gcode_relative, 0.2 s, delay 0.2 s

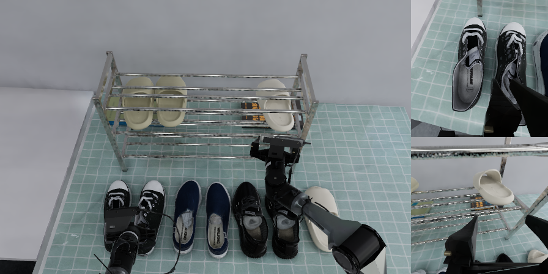R 470 -110 237, 92 -14 -36, -14 -99 2, 99. L 224 334 83, 58 13 -80, 15 -99 -5, 30. Camera -191 85 1126, 60 3 -80, 4 -100 0

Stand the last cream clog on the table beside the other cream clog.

T1 G91 G1 X5.3 Y0.9 Z-0.1 A-0.4 B-0.5 C-0.2 S99.6
T2 G91 G1 X-0.2 Y1.0 Z0.2 A0.1 B0.0 C0.1 S32.2
